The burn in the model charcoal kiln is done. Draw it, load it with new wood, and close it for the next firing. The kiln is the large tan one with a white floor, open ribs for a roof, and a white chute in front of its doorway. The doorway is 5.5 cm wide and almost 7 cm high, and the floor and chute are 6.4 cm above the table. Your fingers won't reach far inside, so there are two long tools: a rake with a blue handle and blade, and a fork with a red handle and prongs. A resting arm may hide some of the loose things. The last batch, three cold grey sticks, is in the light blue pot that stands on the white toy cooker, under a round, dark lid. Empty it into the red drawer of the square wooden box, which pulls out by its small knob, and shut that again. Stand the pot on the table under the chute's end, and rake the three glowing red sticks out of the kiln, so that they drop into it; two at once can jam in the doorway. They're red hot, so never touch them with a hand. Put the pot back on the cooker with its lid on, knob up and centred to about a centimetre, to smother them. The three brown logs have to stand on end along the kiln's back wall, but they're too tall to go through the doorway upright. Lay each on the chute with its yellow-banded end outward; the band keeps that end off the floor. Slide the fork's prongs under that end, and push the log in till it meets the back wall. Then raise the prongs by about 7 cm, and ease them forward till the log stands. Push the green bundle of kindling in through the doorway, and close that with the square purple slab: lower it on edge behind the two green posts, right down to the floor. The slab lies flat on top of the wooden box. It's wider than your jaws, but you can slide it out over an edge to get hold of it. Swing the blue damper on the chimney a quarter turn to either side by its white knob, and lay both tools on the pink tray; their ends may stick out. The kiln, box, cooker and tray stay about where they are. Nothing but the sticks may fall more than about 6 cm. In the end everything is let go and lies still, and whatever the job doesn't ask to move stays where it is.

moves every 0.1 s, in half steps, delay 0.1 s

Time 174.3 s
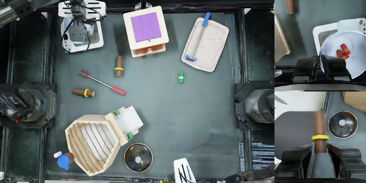C585 R520637186457584468518474405025 L455649330499600502600501500003

L493504506495498503498
L496504507
L496506509
L496508509
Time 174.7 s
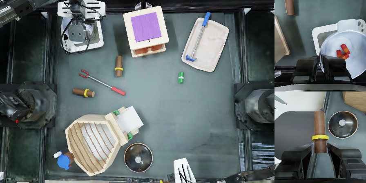C585 R520637186457584468518474405025 L454648329498600500600502501003

L496510509
L496510509
L496510509
L496514507
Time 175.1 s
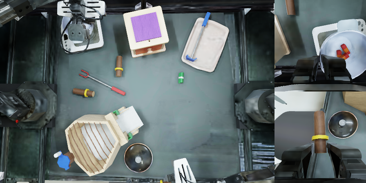C585 R520637186457584468518474405025 L454648330498600500600502501003

L499512502
L499512502
L500510500
L500510500
L498512500
L498512500
L498512500
L499510502
L500510502
L498512500
L498512500
L498512500
L498512500
L498512500
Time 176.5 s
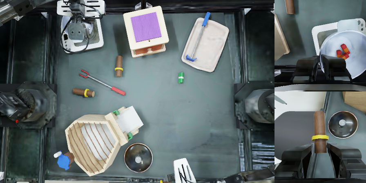C585 R520637186457584468518474405025 L454648330498600500600502501003

L499510502
L500506500
hold
hold
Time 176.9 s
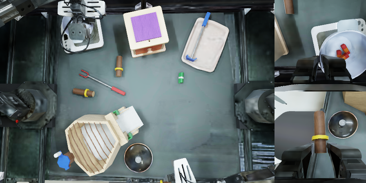C585 R520637186457584468518474405025 L454649330497600499600503501003

hold
R513492493 L500520498
R525484486 L497540497499500502498
R545470474 L496546493
R558458469 L494542491
R553464474 L496530493
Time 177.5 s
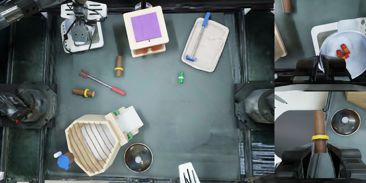C585 R525634182457585469517474405025 L454654331498600499600502501003

R555462474 L496528493
R559460473 L496530493
R552466479 L494528491
R545472481 L494522491
